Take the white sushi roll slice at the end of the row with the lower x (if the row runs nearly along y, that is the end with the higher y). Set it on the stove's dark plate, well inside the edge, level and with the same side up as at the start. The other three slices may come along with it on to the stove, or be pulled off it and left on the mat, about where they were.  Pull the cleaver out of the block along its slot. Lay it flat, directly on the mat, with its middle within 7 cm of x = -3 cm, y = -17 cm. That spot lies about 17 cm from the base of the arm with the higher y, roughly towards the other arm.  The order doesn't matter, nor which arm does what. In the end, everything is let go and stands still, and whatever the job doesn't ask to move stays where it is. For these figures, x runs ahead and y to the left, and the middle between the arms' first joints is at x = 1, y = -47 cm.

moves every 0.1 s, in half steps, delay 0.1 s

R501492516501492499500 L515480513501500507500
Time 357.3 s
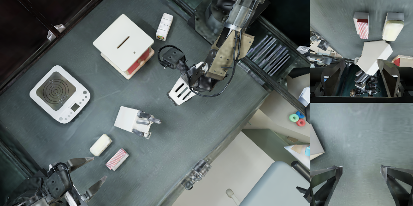C582 R517667286472596500432480429061 L459657225567560544435519574061

R502484531502484496500 L529458528501500513500
R500476533500474494500 L542438540506498521500
R497476530502470493500 L547432541510498529500
R499484523502476496500 L541440533515500527500
R499484523500472494500 L543438531520498528500
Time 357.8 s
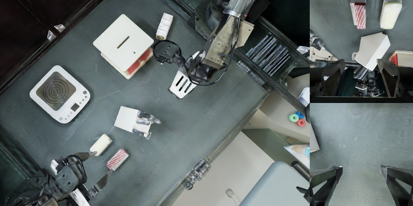C582 R518664291476597499444485419061 L464649231557568546431509572061

R500482524502466493500 L547434533526494528500
R498484518500476494500 L539446524520496519500
R498486521499474496500 L542452521525494518500
R499486525499464496500 L549452526529490520500
R497484532497460494500 L561454522536488521500
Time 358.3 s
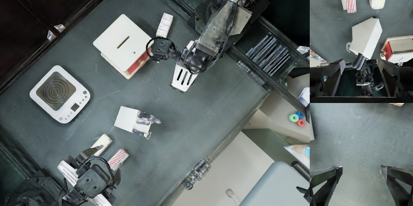C582 R518662296482598496464489407061 L472640237540570559427485567061

R499484534497460494500 L563458524539486518500
R499484534496460496500 L558464525540486514500
R499486534494458497500 L556464525542486510500
R497486535493458498500 L553466525544484506500
R496488537492460500500 L551468523545484505500
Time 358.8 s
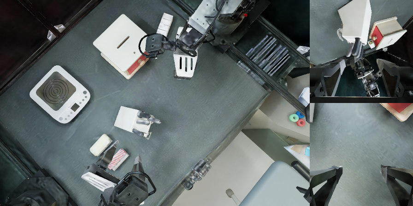C582 R518659304489599489498488401061 L484635242523555580424458550061

R496490537490460501500 L547468522545486502500
R496490537489460502500 L546470520543488499500
R493492537487462504500 L542474519533490497500
R491494538488462505500 L540478517526492495500
R491496541486462508500 L524496511516496499500
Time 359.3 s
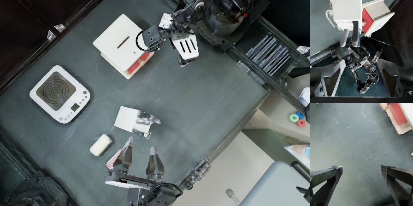C582 R517657313494598479532482407061 L493634246512532594422444529061

R491498541484462509500 L503510506507498505500
R489500541484466512500 L497502503
R487504542484466515500 L497494500
R486506543484468518500 L499488501
R484508542484468518500 L499488501
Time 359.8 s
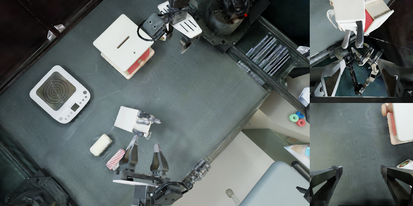C582 R516658323493594467562478425061 L495637247510529595424441526061

R483510540484470521500 L499488501
R483514540482472522500 L497486500
R480516540482474525500 L497486500
R479518539482476525500 L497486500
R477522537482476528500 L497486500
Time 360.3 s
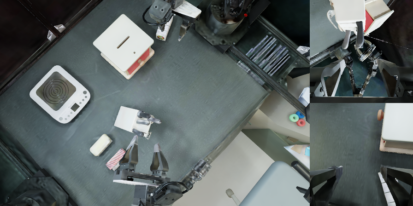C582 R512660333487587453584485447061 L495637247510529595424441526061

R476522533482478528500 L497486503
R484516521488488517500 L497486500
R485514516490492515500 L499486501
R485514514488488517500 L499486501
R485516516488490517500 L499486501
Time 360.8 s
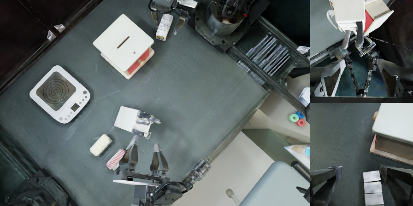C582 R509664339480580443593497463061 L495637247510529595424441526061

R490510510491496511500 L497488503
R491510505493500504500 L499486501
R493510504492500500500 L499486501
R491512505493500498500 L499486501
R490510507494502500500 L499486501
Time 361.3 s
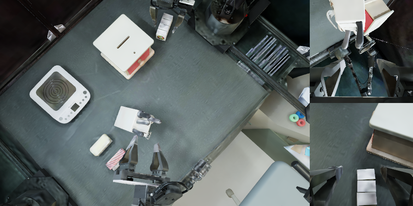C582 R507667342478576438594500467061 L495637247510529595424441526061

R487508507 L499486501
R484506509494502503500 L499486501
R486504508 L499486501
R487500507 L499486501
R489496502 L499486501
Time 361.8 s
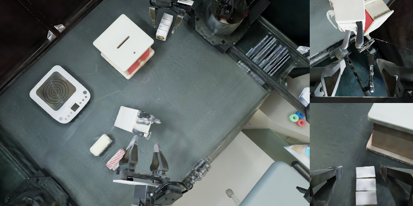C582 R507670342479574436594498467061 L495637247510529595424441526061

R489494502 L500488500
R489494502 L500490500
R489494502 L499490499
R489494502 L500490500
R493498501 L499490501
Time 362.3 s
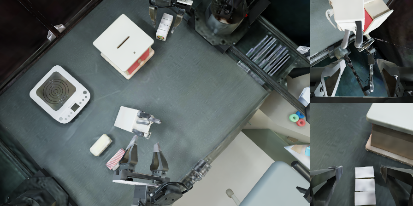C582 R506669343479574436594499467061 L495636247510528595424441526061

R496498501 L500490500
L500490500
L500490500
L500492500
L500490500
L500492500
L500494500
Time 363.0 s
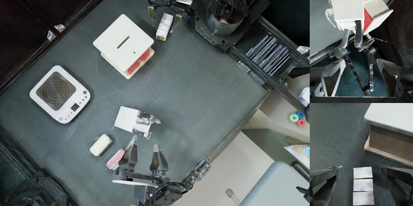C582 R506669343478573436594499467061 L495636247510528595423441526061

L500494500
L500494500
L500494500
L500494500
L500494500
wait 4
R500520500 L491518508
R501542501 L484536515
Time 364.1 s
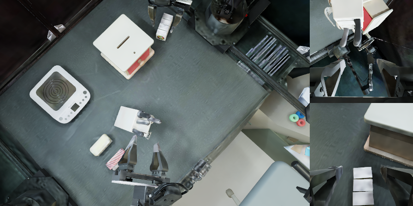C582 R506669343478573436594500467061 L494635248511528596423442525061

R503552500 L478548520
R509550497 L478550526
R510536496 L482542522
R512530495 L484538518500500506500
R513526493 L485536514
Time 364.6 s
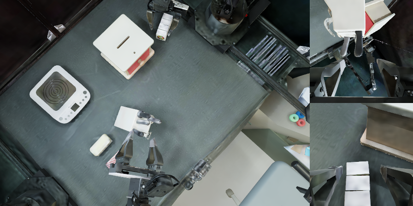C582 R504678344476573436594502467061 L491642251512527596422443526061

R513524493 L485534514
R513520493 L487530512
R513514493 L487528512
R514508495 L488526511
R514506495 L487526512
